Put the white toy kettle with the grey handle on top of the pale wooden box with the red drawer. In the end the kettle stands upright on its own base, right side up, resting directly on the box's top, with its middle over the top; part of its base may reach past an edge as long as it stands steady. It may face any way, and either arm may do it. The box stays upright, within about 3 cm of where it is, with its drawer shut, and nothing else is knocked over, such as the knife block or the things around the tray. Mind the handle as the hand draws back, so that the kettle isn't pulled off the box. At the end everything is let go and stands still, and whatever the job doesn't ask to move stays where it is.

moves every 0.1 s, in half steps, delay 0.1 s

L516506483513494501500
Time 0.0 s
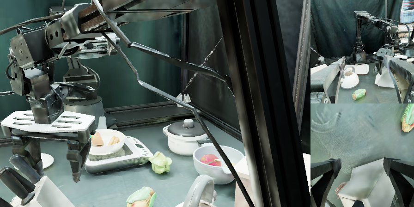C517 R458576381505598519403500524063 L467523443533478408406502465063

L530512463527490502500
L542514444531488504500
L549514438530488506500
L546510443524490505500
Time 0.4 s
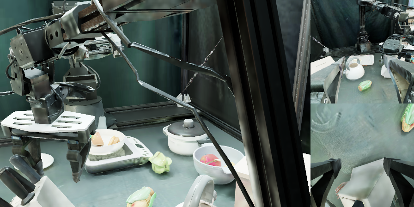C517 R458576381505598519403501524063 L473528435540495408409509460063

L547510441523492507500
L552510439524490505500
L554508442523490503500
L555510442522492504500
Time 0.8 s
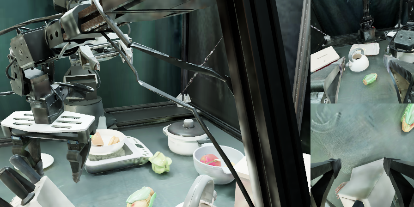C517 R458576381505598519403501524063 L480533425544512411410514458063

L558508441524494505500
L556508447525494503500
L554508446522498504500
L553510444523500507500
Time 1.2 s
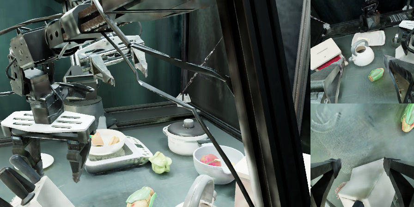C517 R458576381505598519403501524063 L488539414544529415410519460063

L551506449519500506500
L553506448520504504500
L555506444520508504500
L548504455516508504500
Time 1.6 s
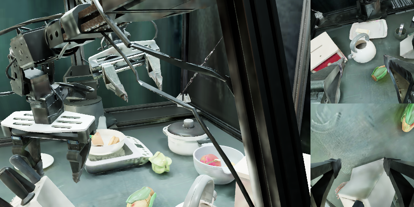C517 R458576381505598519403501524063 L496545405540545420408522467063

L548504455514512508500
L551506447513516510500
L543498457508512507500
L543500457508516507500
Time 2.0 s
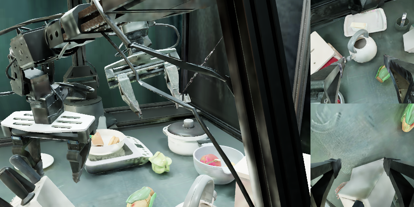C517 R458576381505598519403501524063 L503551396530556423405520478063

L546500450508524507500
L538494466504518506500
L539494466501520507500
L541494456501528507500
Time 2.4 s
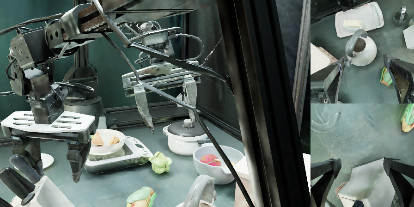C517 R458576381505598519403501524063 L508556389516563424402517493063

L546500454502534512500
L545498458502532512500
L535484473498522506500
L527480476496522505500
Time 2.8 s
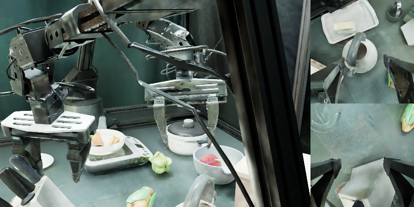C517 R458576381505598519403501524063 L513563382496568427401508513063

L525476476494522504500
L525478480494522504500
L524472484492520503500
L520470487493518501500
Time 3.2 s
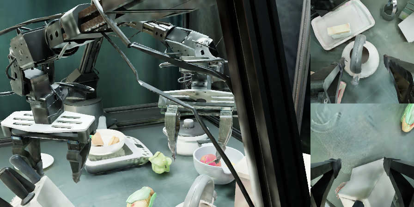C517 R458576381505598519403501524063 L516566378482568429404503527063

L520466487493516501500
L518466488493514501500
L516462493492510499500
L513462494492514499500
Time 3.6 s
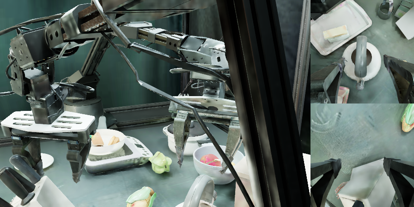C517 R458576381505598519403501524063 L517568376473568431407499536063

L516460493491518501500
L515460495493516501500
L513458499492508499500
L513452501491502496500
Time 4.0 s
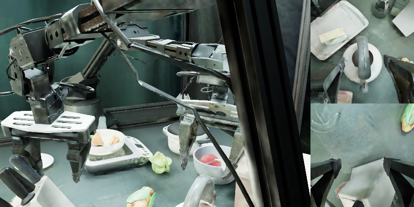C517 R458576381505598519403501524063 L518569375465567435411497545063

L509452499491500496500
L510452502491498496500
L510452502493498497500
L510452502493498497500
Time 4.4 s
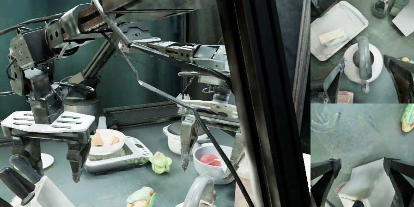C517 R458576381505598519403501524063 L518569375465566434411498545063

L508456501493500497500
L504466501494500498500
L500474500
L500482500
